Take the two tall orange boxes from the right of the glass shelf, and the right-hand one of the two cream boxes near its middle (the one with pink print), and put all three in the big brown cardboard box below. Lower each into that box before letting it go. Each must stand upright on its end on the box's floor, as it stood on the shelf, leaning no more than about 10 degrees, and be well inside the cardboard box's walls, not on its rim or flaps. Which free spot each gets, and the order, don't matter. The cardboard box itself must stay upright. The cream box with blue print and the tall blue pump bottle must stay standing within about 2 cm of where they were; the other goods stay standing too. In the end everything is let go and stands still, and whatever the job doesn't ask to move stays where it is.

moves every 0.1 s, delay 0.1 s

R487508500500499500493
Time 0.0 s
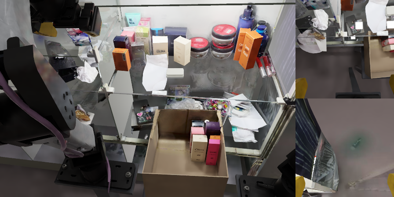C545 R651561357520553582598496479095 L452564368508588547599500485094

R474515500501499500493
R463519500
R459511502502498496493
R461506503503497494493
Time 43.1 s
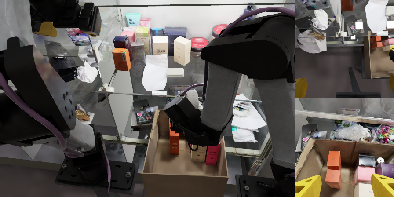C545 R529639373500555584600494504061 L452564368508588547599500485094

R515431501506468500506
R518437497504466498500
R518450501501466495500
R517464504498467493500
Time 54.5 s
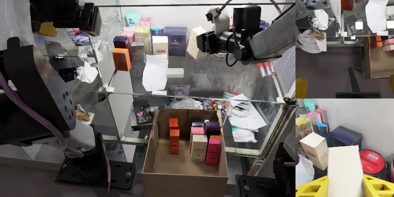C545 R544598413462527588591495541031 L452564368508588547599500485094

R504491466503498499500
R503493468502499499500
R496491467503499499500
R490492466
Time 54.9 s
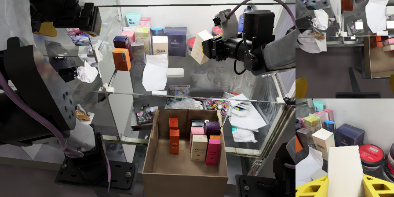C545 R545596402461525588591495542031 L452564368508588547599500485094

R488497465
R483498465499500499500
R482502467496502498500
R482507466493503498500
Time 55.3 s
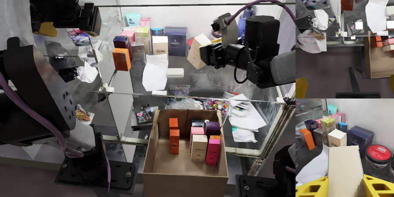C545 R539593391457522587589493545031 L452564368508588547599500485094

R483512465490504497500
R485518465488505496500
R486521464487506495500
R494521475489506495500
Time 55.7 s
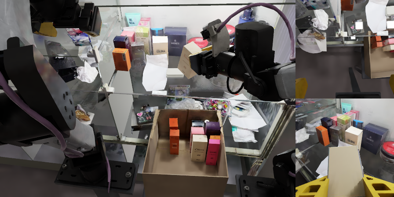C545 R529593377454528585587495549031 L452564368508588547599500485094

R495523475488507494500
R494524474488507493500
R489524467488507493500
R493521474490506494500
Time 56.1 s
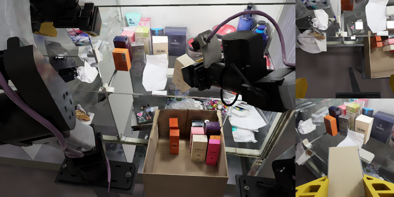C545 R523596369455535582587496549031 L452564368508588547599500485094

R498529480491504493500
R499537483491500492500
R498537484492498492500
R493541487492492492500
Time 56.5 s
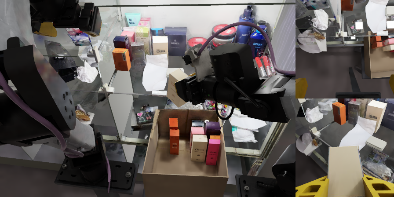C545 R520604362455543578586497551031 L452564368508588547599500485094

R492544491493487493500
R491540494494486494500
R489538494496483496500
R485534496497481498500
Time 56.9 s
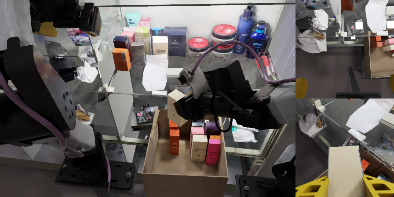C545 R518620359449555566578497562031 L452564368508588547599500485094

R485530497498481499500
R484532496499480499500
R483529496500479500500
R483527496501480501500
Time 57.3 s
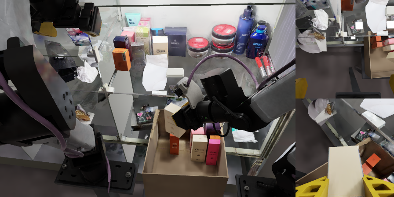C545 R516630359441559555569500573031 L452564368508588547599500485094

R487516497501485501500
R487510498502486502500
R488508500502488502500
R490512500501489501500
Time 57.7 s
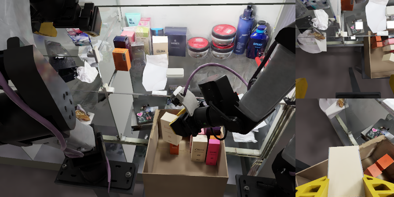C545 R513636358434559547559501581031 L452564368508588547599500485094

R491513500500490500500
R491510500501491500500
R492508501501492500500
R493509500500492500500
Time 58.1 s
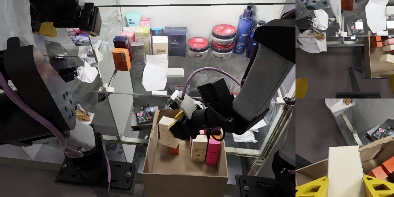C545 R511640358431559542553502585031 L452564368508588547599500485094

R494510500499492500500
R495512499499493499500
R496509499499494499500
R497507498499495499500
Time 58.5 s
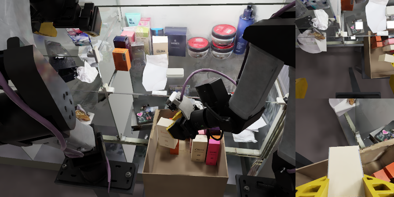C545 R510642358429559539549502587031 L452564368508588547599500485094

R498505498499496499500
R498506499499497499500
R499506498498498499500
R499506498498498499500
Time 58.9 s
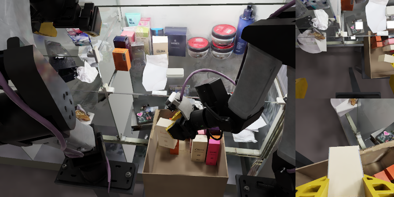C545 R510642358429558539548501588031 L452564368508588547599500485094

R500505498
R500504498
R501504498
R501504498
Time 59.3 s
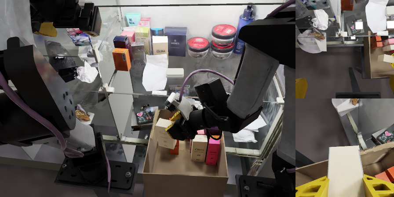C545 R509642358428558537547502588031 L452564368508588547599500485094

R501503498
R501502499
hold
hold
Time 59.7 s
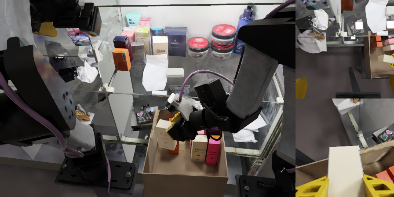C545 R510643358428559536547502588031 L452564368508588547599500485094

hold
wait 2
R500515501
R501529502
R501541503
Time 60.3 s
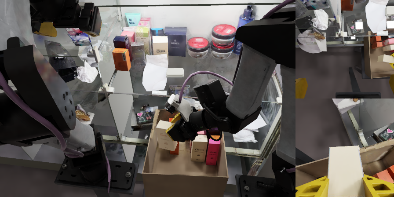C545 R510648357429562535547504588031 L452564368508588547599500485094

R499526505503500502500
R495518510507499504500
R493517513509499506500
R494528511508499505500
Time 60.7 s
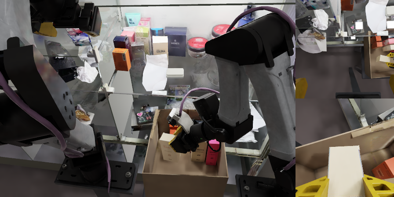C545 R511661358430563534547505588031 L452564368508588547599500485094

R498523505505500503500
R496521503505499503500
R493519504506499504500
R492525503506499504500
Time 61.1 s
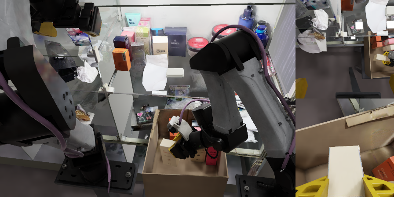C545 R511672359430562535547504588031 L452564368508588547599500485094

R495525498504500502500
R496519497503500502500
R495512499504500502500
R495509500503500502500
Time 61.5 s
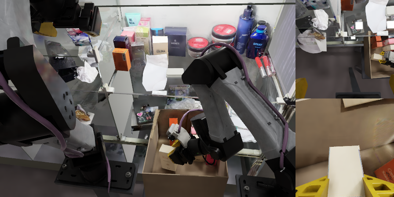C545 R510681358429561535546503588031 L452564368508588547599500485094

R497508499
R498506497
R499507495
R499507495
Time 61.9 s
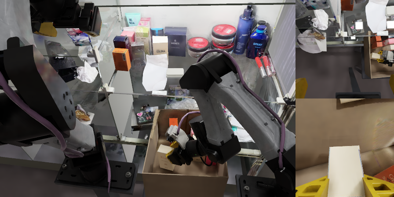C545 R509684359428559536546502589031 L452564368508588547599500485094

R499508496
R500508496
R501505495
R501502495
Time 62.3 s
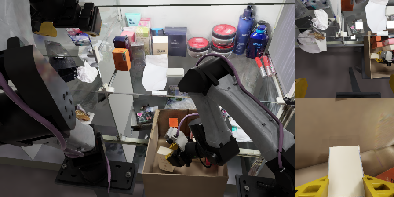C545 R508686359428559536546502589031 L452564368508588547599500485094

R501500496
R500499496
R500499496
R501499496
R502500496
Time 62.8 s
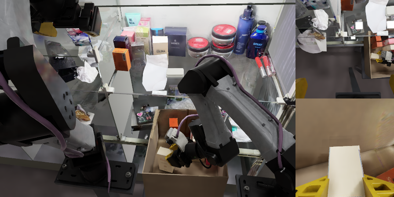C545 R508686359427559536546502589031 L452564368508588547599500485094

R503501497
R503502498
hold
hold
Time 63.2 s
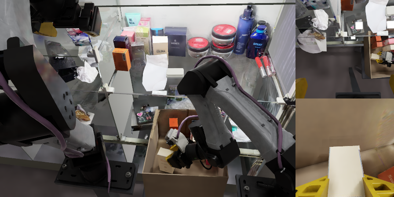C545 R508686359428559537547502588031 L452564368508588547599500485094

hold
hold
hold
R500500499500500500527
R500500499500500500527
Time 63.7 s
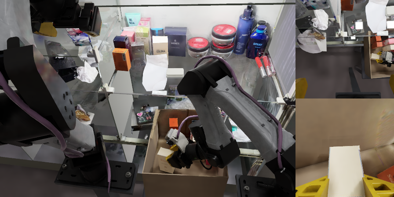C545 R508686359428559537547502588040 L452564368508588547599500485094

R500501499500500500517
R502503498
R502504497
R502504497
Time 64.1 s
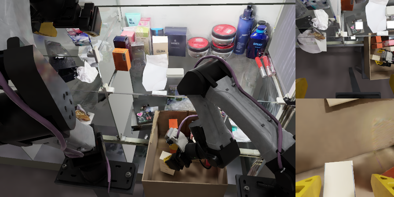C545 R508685359427557538547501588057 L452564368508588547599500485094

R504498496
R506492496
R509476495499500496500
R509459500501499495500
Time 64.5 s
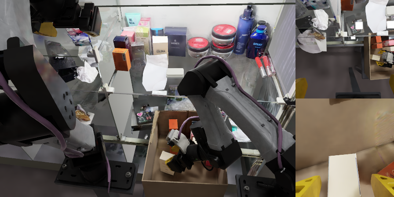C545 R511683355430562534547504588057 L452564368508588547599500485094

R505437507503496491500
R503429510505494487500
R511431506503495485508
R520441497499496483508
